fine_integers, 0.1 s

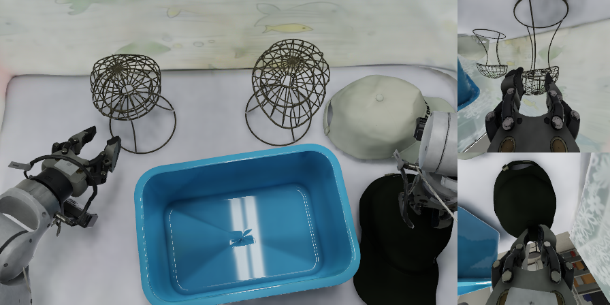R 381 -307 132, -13 -17 -98, -27 -94 20, 17. L 513 239 149, 75 -47 -46, 52 85 -3, 40. Camera 239 29 919, 30 -1 -95, -2 -100 0
38069,-30729,13230,29221,-4177,-1525,1691,51253,23862,14929,5378,19955,-3689,3960

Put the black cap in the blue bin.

37903,-30622,15494,29225,-4176,-1551,0,51259,23851,14939,5387,19960,-3683,3984
